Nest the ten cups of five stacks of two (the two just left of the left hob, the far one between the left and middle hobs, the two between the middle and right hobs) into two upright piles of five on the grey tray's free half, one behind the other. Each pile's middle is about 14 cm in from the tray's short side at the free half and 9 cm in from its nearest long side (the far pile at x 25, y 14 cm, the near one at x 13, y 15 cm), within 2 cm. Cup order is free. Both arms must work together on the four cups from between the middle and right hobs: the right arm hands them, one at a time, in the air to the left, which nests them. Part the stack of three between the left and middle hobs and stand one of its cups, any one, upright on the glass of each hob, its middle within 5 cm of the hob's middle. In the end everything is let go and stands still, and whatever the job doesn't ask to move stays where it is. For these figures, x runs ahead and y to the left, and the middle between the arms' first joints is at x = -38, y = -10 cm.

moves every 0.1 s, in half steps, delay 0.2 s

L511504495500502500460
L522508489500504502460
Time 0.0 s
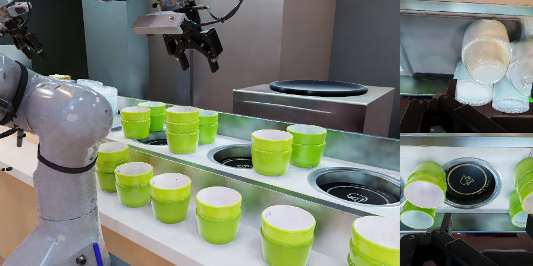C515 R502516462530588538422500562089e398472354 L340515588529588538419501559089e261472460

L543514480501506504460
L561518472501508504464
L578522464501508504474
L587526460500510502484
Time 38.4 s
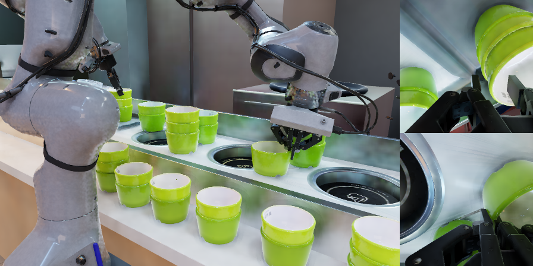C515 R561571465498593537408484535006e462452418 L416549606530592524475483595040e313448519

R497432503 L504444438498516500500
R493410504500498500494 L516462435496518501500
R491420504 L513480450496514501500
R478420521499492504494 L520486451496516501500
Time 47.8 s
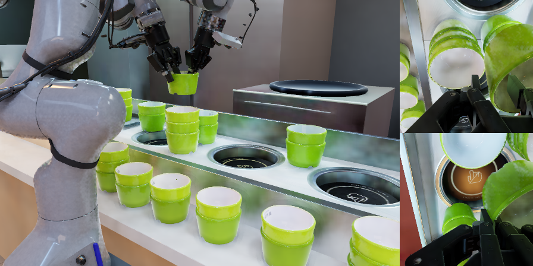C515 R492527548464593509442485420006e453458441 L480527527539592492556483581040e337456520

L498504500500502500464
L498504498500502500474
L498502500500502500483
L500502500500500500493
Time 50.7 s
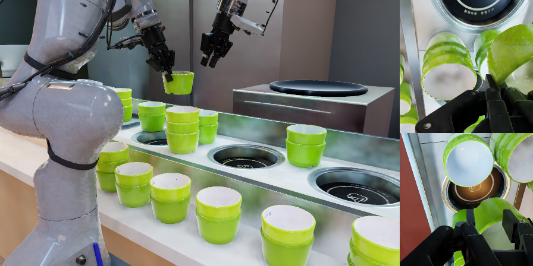C515 R508517538464592511433482428040e458458438 L475528536538592496552483584006e333455520

R566532448505538497500 L434496552498474498495
R566532446505538497500 L436498551496474499495
R566532446505538497500 L436498551496474499495
R564532447505538497500 L438498553498474498495
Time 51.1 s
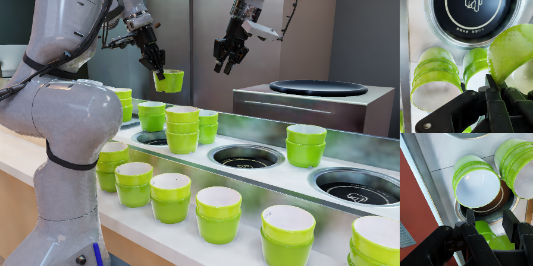C515 R520522530466593516423482439040e459457434 L467528545538592500542483589006e327452519

R564532449505538497500 L438496553497476497495
R564532449505538497500 L440496552497476497495
R566532448506538499500 L440496552497476497495
R566532448506538499500 L440496552498474498495
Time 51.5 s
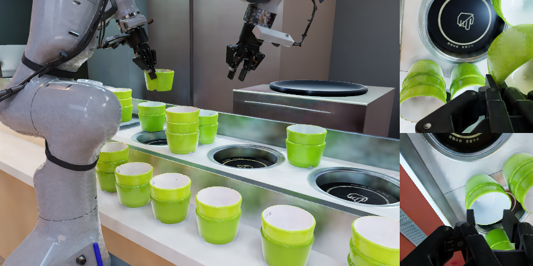C515 R530526521469593520414482451040e460455431 L459528555538593504532483593006e322450517

R567532450508538498500 L442496552498474498495
R565530453508538498500 L444496551497474497495
R566530455508538498500 L444496551497476497495
R566528455508538498500 L444496553497476497495
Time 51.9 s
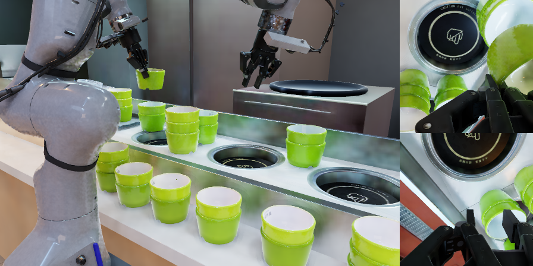C515 R541531512473593523408482465040e462455428 L450528564536593508522483596006e317448515

R568530456508540498500 L444496553497476497495
R572532455507540496500 L446496553497476497495
R574534455507540496500 L446496551497476497495
R576536456507538496500 L448496551497476497495
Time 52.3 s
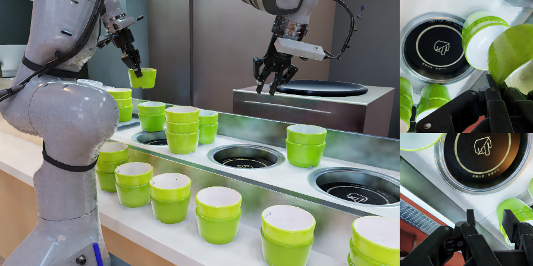C515 R551535504477593527404483479040e464455427 L442528574535593512512483598006e314447514

R578538456505538497500 L448498553497474497495
R580540455505538497500 L449498555497474497495
R582540455505540497500 L449500555497476497495
R582540455505540497500 L449502555500476498495
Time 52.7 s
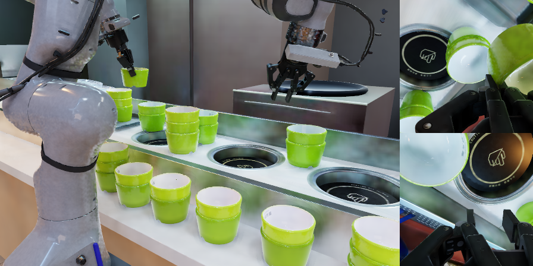C515 R561539495482593531402483494040e466455425 L434528583534593515502483599006e311447514

R584538455503540497500 L449504555500476498495
R586538454503540495500 L449506556500476498495
R565528471503530495500 L466502538502482498495
R564524473503528495500 L467502536502484498495
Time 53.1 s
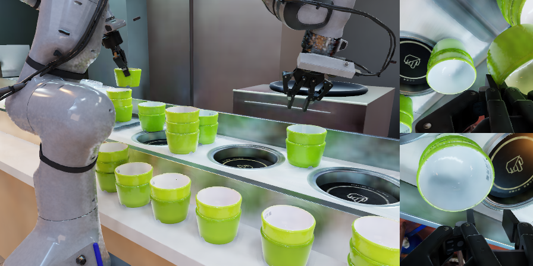C515 R571544487487593534402482510040e470457426 L426529592532593518491484598006e310447514

R561522478503526495500 L470500531502486498495
R565520477503528495500 L470500531502486500495
R554516484503522493500 L477500524502488500495
R552514486503520493500 L480498521502488500495
